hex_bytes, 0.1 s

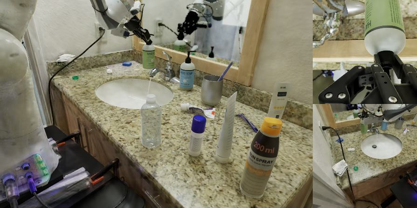R -41 209 1149, 57 73 38, -57 1 82, 26. Camera 400, 0 45 89, 100 -1 0

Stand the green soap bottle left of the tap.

82980684A7FB7FC7F4FFF
